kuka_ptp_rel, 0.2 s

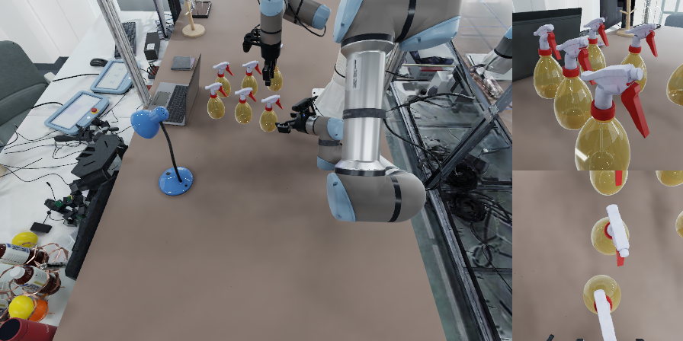R joints 23 -16 87 -119 105 87, 354 144 274, 0 -1 -100, -25 -97 1, 49. L joints -1 -88 -103 -178 -54 -23, 288 214 119, 59 -64 -49, -73 -68 0, 88. Camera 368 1117 1009, 3 -58 -82, -100 -3 -1

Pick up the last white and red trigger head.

R: PTP_REL {A1 -0.04, A2 -0.08, A3 0.12, A4 0.11, A5 -0.11, A6 -20.38}
R: GRIP(49.0)
